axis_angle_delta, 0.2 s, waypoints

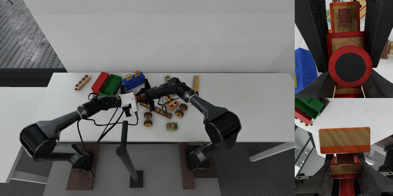R 259 7 215, 10 78 -61, -87 -23 -44, 31. L 273 33 175, 48 -57 -67, -87 -22 -44, 31. Camera -175 -37 889, 54 0 -84, 0 -100 0

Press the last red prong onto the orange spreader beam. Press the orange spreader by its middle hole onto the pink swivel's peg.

right position: 0.1 0.0 -0.4; rotation: 0.25 0.42 0.87 1.0; gripper: 0.0
left gripper: 0.0
